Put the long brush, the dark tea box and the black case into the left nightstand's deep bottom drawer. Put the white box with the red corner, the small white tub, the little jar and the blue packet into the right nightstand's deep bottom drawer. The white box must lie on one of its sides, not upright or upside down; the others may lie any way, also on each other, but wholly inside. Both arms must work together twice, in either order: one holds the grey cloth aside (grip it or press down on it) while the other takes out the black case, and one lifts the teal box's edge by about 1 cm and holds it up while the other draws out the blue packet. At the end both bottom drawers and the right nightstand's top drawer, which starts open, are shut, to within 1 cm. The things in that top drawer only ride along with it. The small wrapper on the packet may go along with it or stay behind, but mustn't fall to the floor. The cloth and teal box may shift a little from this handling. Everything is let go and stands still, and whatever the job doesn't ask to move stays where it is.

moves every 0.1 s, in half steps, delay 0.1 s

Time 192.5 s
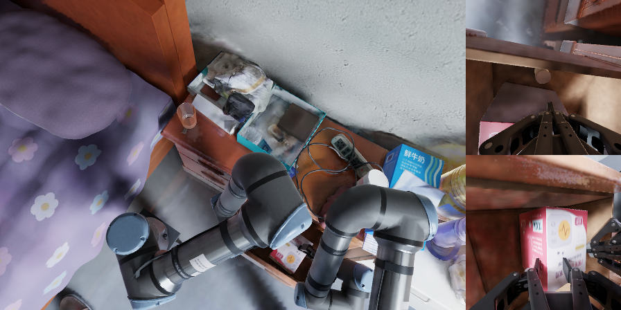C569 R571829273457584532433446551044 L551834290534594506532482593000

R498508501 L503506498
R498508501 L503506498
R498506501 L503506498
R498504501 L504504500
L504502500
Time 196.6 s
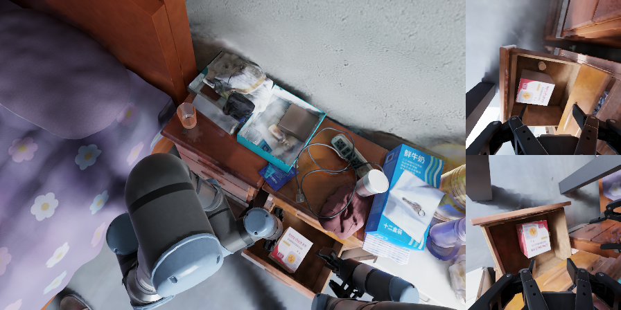C569 R577779263460586532442449564058 L541782287530595504532486594083

R551390446479544504500 L493358504494496513500
R551386446478546502500 L505358511494496513500
R558374443476550504500 L516346518494496516500
R562362438473554503500 L538342530492494517500
R565356434473558503500 L557340540491494520500
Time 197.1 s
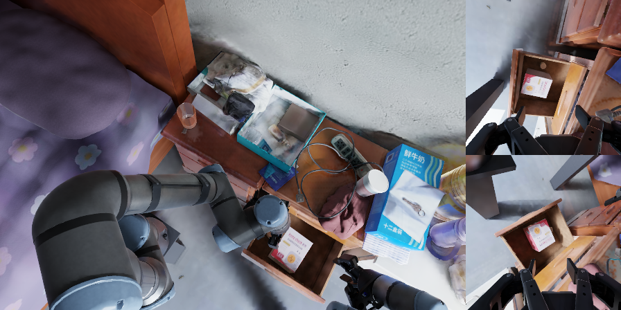C569 R585761255466589531461456581058 L541760288523597502531491595088

R566352433473558503500 L572344549491494520500
R565350432473560503500 L581346555491494520500
R551386446481546503500 L564384544493496514500
R551386446479546504500 L567388547493496514500
R551384446478546502500 L569388548493496514500
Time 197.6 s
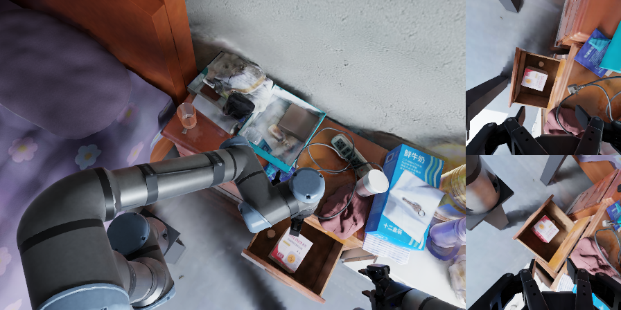C569 R594740246473592528487468594058 L551737294513599498529498596088

R542408458482536502500 L557412540496496512500
R530434469487526501500 L542438528497498509500
R519460481493516500500 L525466517499498506500
R510480489496508500500 L513484508
R506490494 L506494506
